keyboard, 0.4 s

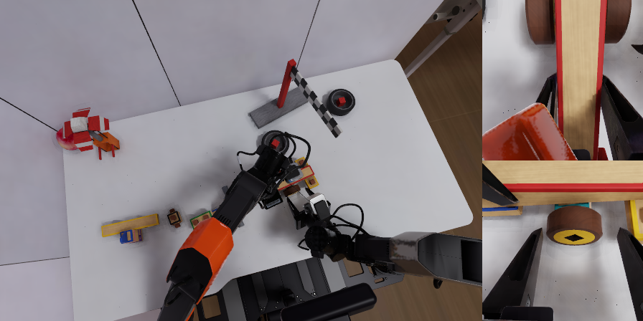R 163 771 115, -38 49 78, 91 3 42, 59. L 89 763 137, 34 93 15, 41 0 -91, 31. Camera 823, 0 96 28, 100 0 0

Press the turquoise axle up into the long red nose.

R> d2 r7 s3 x1 L> f5 x31
